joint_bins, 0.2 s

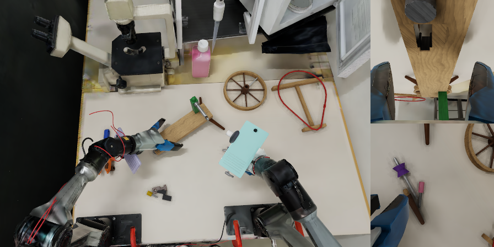R joints 24 52 -45 -6 66 110, 201 -233 117, 39 8 -92, 74 -61 27, 32. L joints -18 86 -45 -41 31 28, 321 25 65, 31 -54 -78, 87 50 0, 106. Camera 46 -24 984, 32 -1 -95, -7 -100 -1

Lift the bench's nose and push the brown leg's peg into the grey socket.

98 167 127 120 124 62 58 127 134 135 109 118 149 194
